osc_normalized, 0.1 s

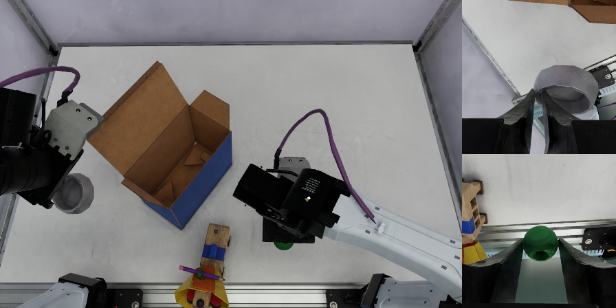R 129 -101 159, 24 -3 -97, -5 -100 2, 42. L 181 291 324, 45 -4 -89, -54 -81 -23, 8. Camera -25 -3 869, 42 1 -91, 0 -100 -1

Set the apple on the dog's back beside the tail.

[-0.014, 0.042, 0.008, 0.002, -0.007, -0.018, 0.28, 0.036, -0.046, -0.009, -0.003, 0.015, -0.006, 1.00]
